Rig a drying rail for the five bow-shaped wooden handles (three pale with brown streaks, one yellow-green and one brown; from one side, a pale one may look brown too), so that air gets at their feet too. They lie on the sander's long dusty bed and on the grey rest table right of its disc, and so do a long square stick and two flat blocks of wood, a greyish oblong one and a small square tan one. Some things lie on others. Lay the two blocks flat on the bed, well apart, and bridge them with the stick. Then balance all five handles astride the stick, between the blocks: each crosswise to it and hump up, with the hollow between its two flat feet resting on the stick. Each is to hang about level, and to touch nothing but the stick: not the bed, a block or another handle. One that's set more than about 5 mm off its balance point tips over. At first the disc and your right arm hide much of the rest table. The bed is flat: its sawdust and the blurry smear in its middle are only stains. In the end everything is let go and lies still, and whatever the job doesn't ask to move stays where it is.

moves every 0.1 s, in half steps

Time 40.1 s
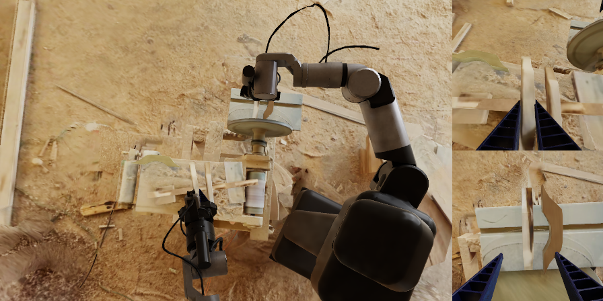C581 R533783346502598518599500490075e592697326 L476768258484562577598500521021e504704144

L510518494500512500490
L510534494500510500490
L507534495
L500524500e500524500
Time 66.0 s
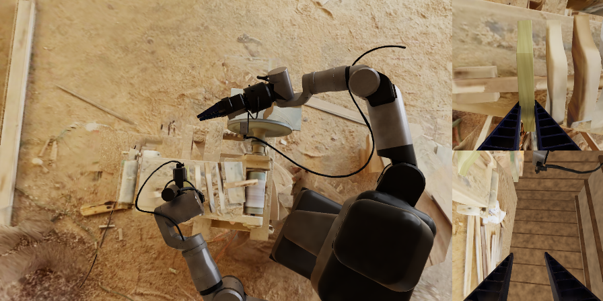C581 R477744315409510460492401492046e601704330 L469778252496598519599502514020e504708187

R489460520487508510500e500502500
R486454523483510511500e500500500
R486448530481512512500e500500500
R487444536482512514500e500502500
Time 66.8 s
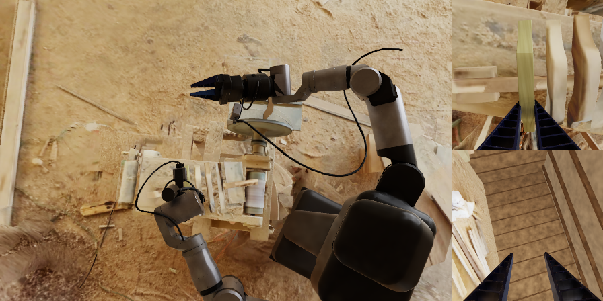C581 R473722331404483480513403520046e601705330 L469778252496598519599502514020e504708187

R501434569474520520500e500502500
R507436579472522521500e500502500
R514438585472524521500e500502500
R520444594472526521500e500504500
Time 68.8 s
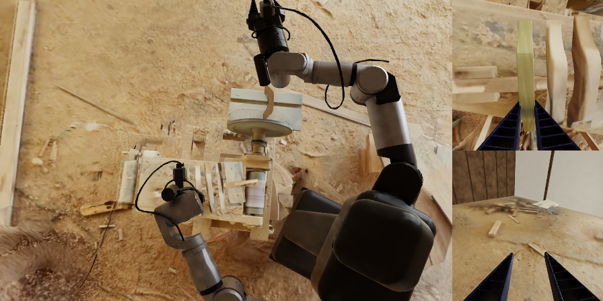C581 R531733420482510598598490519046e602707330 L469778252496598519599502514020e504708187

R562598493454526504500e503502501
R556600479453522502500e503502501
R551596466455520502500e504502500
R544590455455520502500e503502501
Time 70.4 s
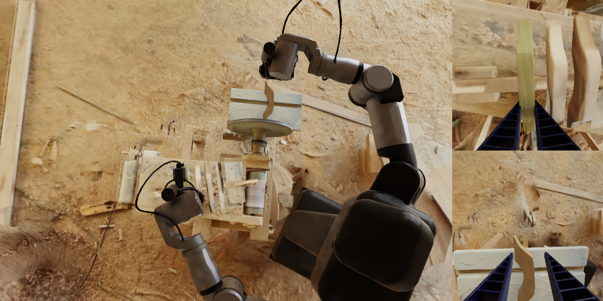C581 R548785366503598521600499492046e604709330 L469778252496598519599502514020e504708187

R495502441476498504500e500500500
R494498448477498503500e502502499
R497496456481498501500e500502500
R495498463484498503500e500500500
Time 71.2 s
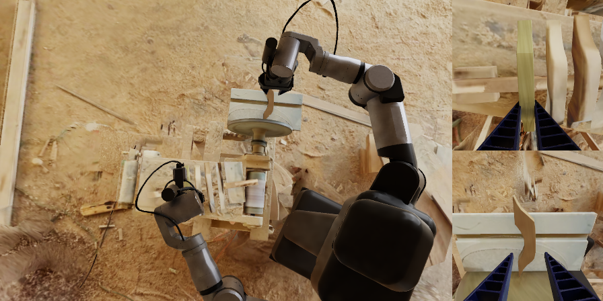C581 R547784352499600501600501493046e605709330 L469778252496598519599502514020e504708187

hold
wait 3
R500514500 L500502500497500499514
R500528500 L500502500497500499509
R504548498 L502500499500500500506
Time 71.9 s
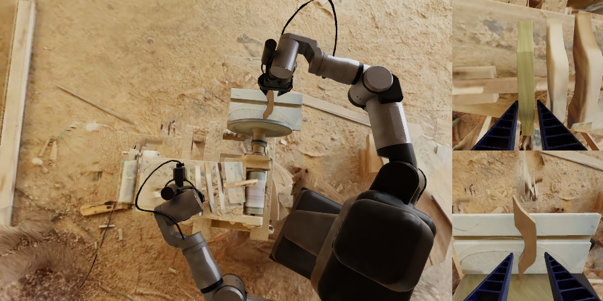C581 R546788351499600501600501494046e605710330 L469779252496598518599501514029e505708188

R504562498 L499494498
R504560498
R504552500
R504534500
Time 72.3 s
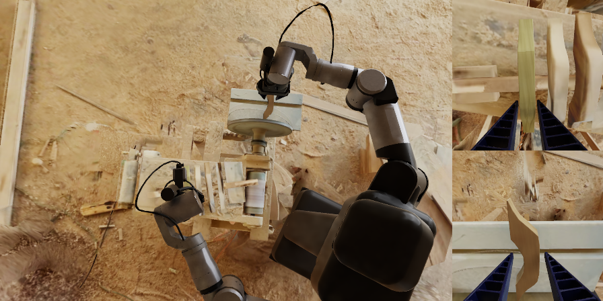C581 R547799351499600500600501494046e604715330 L468779252496598519599501514029e505708187

R504522500
R501510502
R502506499
hold
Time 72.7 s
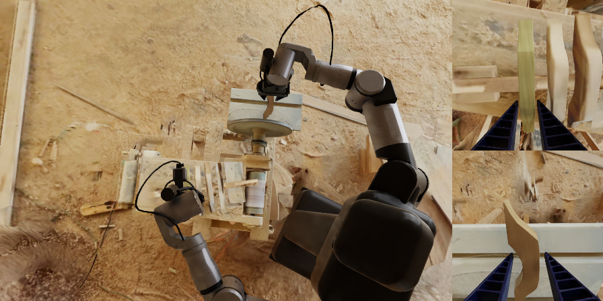C581 R547800351499600500600501494046e604716329 L468779252496598519599501514029e505708187

hold
R503502501499500498460 L500492500
R503502501499500498460 L502484499
R500498500500500500470 L502466499501502502500
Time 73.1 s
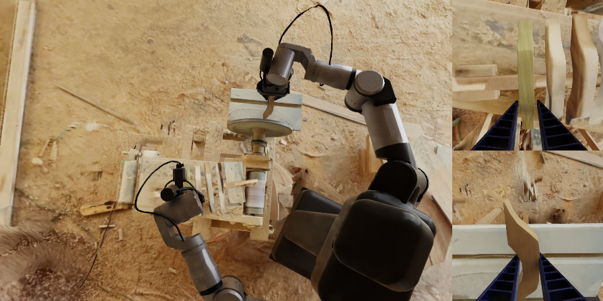C581 R547801351500600500600500494027e603716329 L469776252496598519599501514029e504707186

R500498500500500500474 L502454499
R503486507500500500474 L514448513503510512500
R505476513500500500474 L526448526505518522500
R504454516498504501490 L544458549506532534500
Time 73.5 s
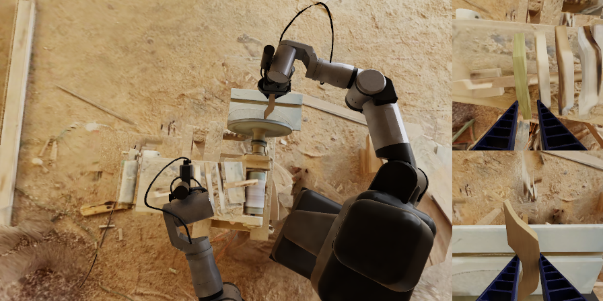C581 R548797353500600500600500493027e603714330 L472766255486597522599513505029e503702183

R504440516496508502490 L557468563507540543500
R495422509490520506490 L571474572509548546500
R487412495484532509490 L570476575509548548500e502502510
R477404481480546510490 L572478574509548548500e505508522
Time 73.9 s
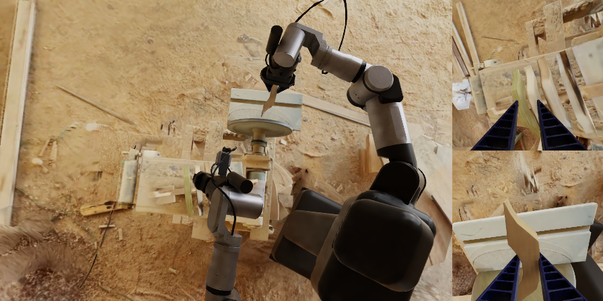C581 R546781352495599491596502474027e604708330 L484760270462585536585547476029e504700184

R472402469476554510490 L574482573509546546500
R461412454475558508490 L571480572509546546500
R450422443476560504490 L575478575509548548500
R439440426474546500490 L575478575509548548500
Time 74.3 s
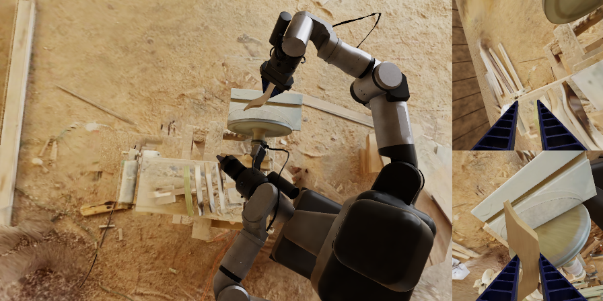C581 R537763341485596477576496435027e605704330 L498754286450565557550575458029e506701191

R429452415473536498490 L577480574508548549500
R435468419473516498490e456492488 L572480574508546549500e517520541
R443474431475502502490e453492485 L574482573509546548500e517524536
R463486459484498503490 L565488562508540540500
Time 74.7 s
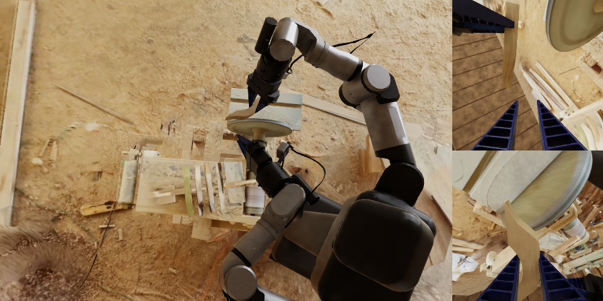C581 R524757325482590461568483429027e597703328 L513749302454542578504589454029e510703199

R478490473489492505490 L555490553505536537500
R491494489493496503490 L535490537505524526500
R496496495 L520496522503514516500
L509498511501506508500
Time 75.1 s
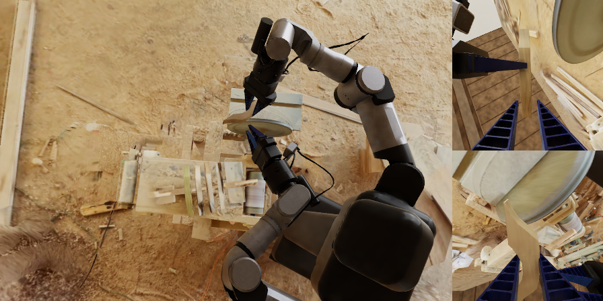C581 R522756323481588457570481431027e594703327 L520747309461532586482589458029e512704202

L502500504
hold
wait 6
L499502507500500500509
L495504513499500498509
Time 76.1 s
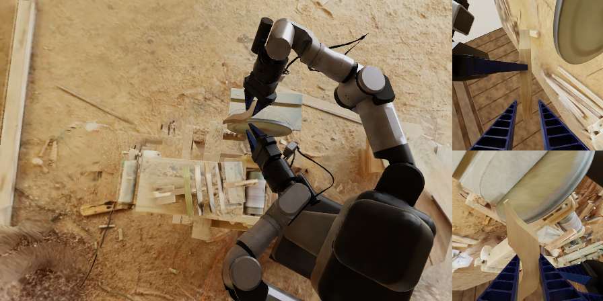C581 R522756323481588457570481431027e594703327 L520747310460532586482589458032e512704202

L488508522499502498505
L483510531
L483512531
L485514530
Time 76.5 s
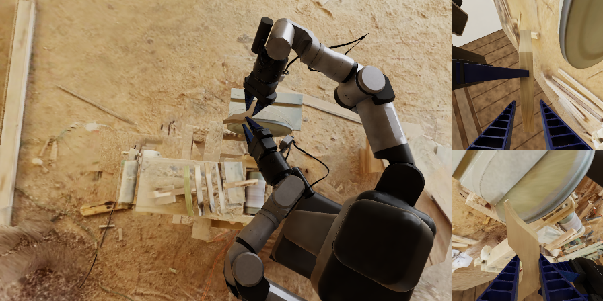C581 R522756323481588457570481431027e594703327 L517749317462533586482589458037e513705204

L488510522
L490508513
L495506504
hold
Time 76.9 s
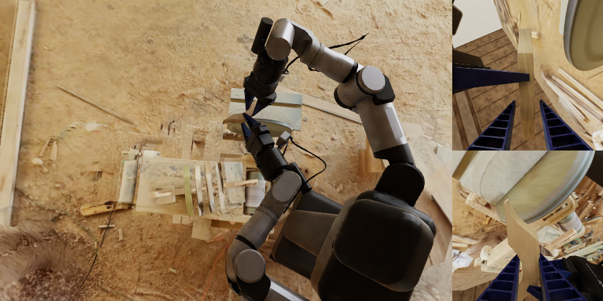C581 R522756323481588457570481431027e594703327 L515750319461533586482589458037e514706206

hold
hold
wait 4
L500500500500500500463
L500500500500500500463
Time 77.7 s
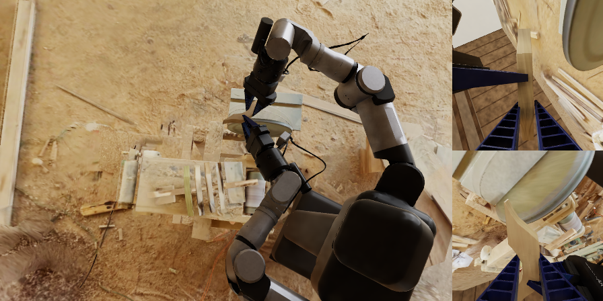C581 R522756323481588457570481431027e594703327 L515751319461533586482589458021e514707206

L500500500500500500478
L500500500500500500481
L500500500500500500481
L500500500500500500480
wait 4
R498500501500500500520
R498500501500500500520
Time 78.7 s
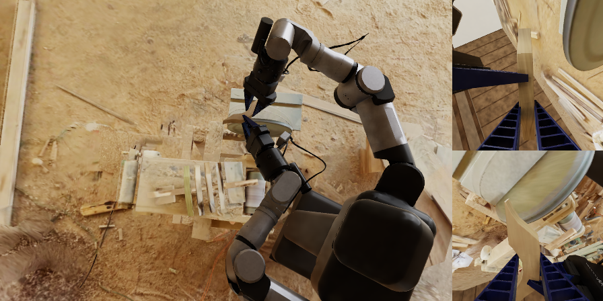C581 R522756323481588456570481431037e594703327 L515750319461533586482589458020e514707206

R500500500502500499516
hold
hold
hold
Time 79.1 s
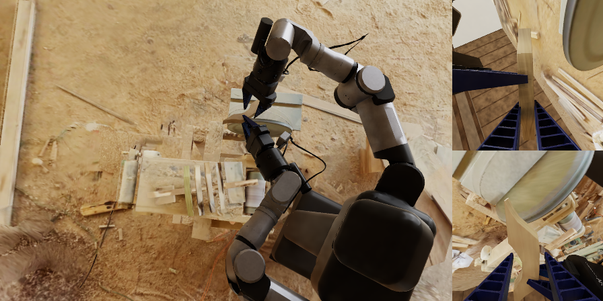C581 R522756322481588457570481431046e594703327 L515751319461533586482589458020e514707206

hold
R502496504
R502490506
R505474513
R509462520
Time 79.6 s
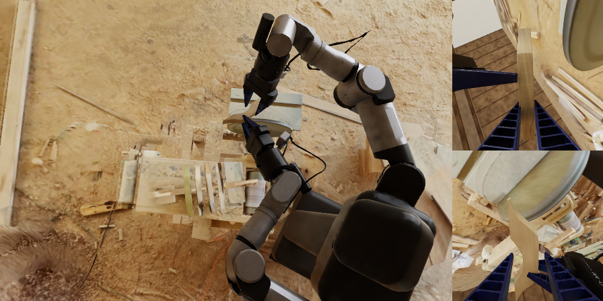C581 R523753324481588457570481431046e593702327 L515751319461533586482589458020e514707206

R509460520
R508462518
R505472513498500501500 L489500483498492490490
R503482507 L478502468497486482490
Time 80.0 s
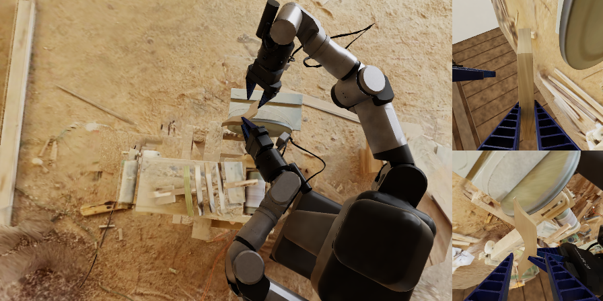C581 R525745328481588457570481431046e590697325 L514751316460536584488589456020e513706204

R502494504e492482492 L460498445497476471490
R500498500e496484495 L447500427494468459490
R505502507 L437498416493464453490
L432502409494460448490
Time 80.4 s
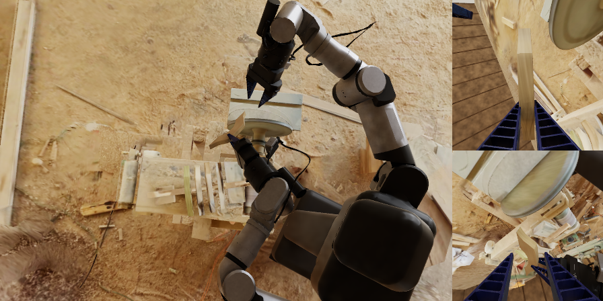C581 R525744328481588457570481431046e590695324 L502753300455554571528584453020e508703194

L424508406493456447490
L422510407495454446490e475510437
L416514407495452448490e479518439
L416520407495452446490
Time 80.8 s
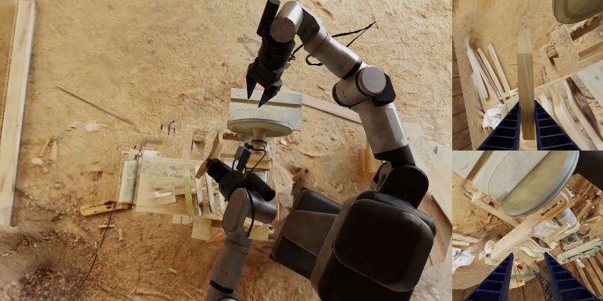C581 R525744328481588457570481431046e590695324 L486756280461576553572560466020e503703182

L415522412495454448490
Re497488497 L414524415498454449490
Re497488497 L413530417497454447490
R502504506 L412534420497454447490
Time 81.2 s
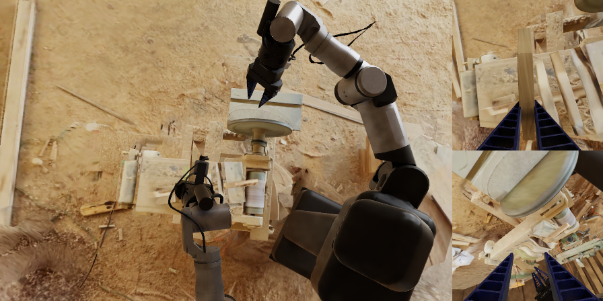C581 R525744328481588456570481431046e590694324 L470762262480589540597525493020e502705175

L423542430497458456490
L436550440498464464490
L461552464499478477490e503532518
L475552478499488487490e504534514
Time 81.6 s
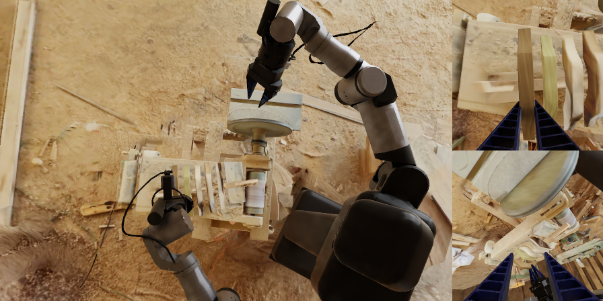C581 R525744328481588456570481431046e590693324 L459771252491593536599504513020e502709177

L496538495501496493490
L496522495
Re496490495 L500508500
Re496490495
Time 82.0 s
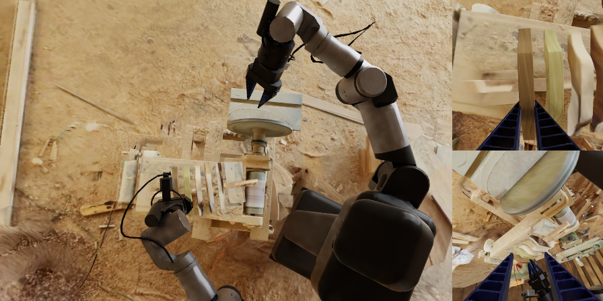C581 R524744328481588456570481431046e590693324 L459777251494593536599501515020e502712178

R504504505
hold
hold
hold
L500504500
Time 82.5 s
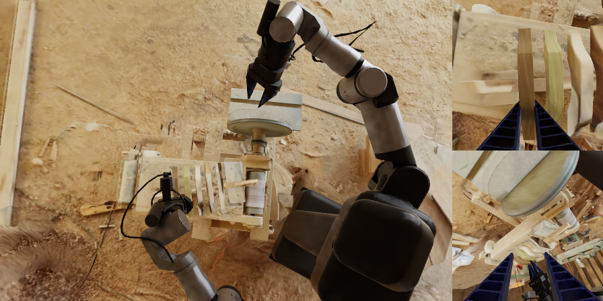C581 R525744328481588457570481431046e590692324 L459777251493593537599501515020e502712178

L500508500497500499490
L502510499
L499508498
L499506498
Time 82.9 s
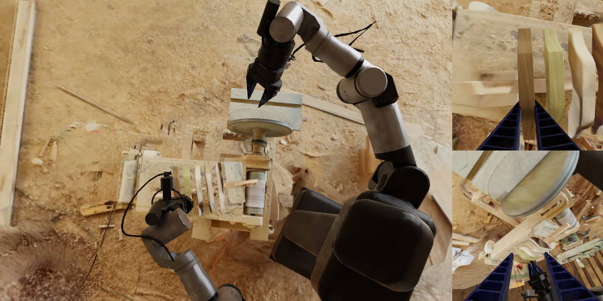C581 R525744328481588457570481431046e590692324 L459778251494593536599501514020e503713179

L499508498
L499504498
hold
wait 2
L499502498498502501514
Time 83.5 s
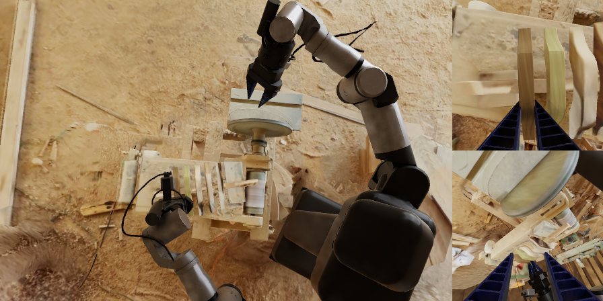C581 R525744328481588457570481431046e590692324 L459779251494593536599501514020e503713179

L499502498498502501509
L500502500500500500506
hold
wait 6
L501492497
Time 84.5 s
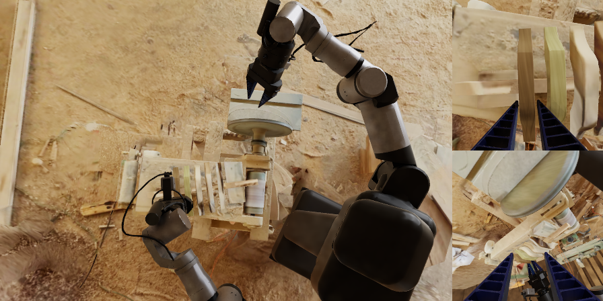C581 R525744328481588457570481431046e590692324 L459779251494593535599501514029e503713179

L500484496
L501462487
L501440482504500500500
L497422467519500505500
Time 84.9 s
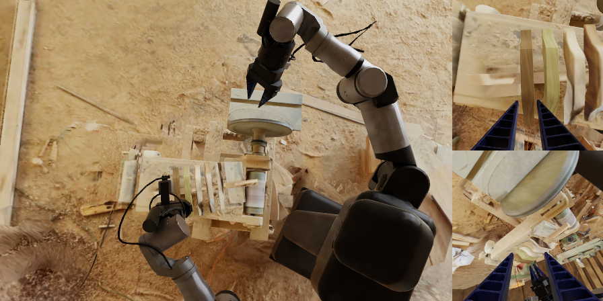C581 R525744328481588457570481431046e590692324 L459770248494592539599501515029e502710171

L496418450533502506500
L494424435542502506500
L495426432548500506500
L496450445535500505500
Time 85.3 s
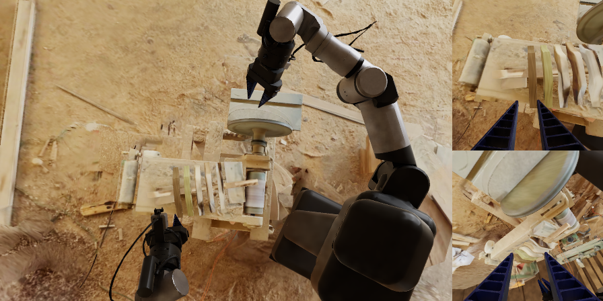C581 R525744328481588457570481431046e590692324 L457753235490575565599500515029e504710144

L497474467519500503500e521518446
L502490488509500501500e509516481
L500498496
hold
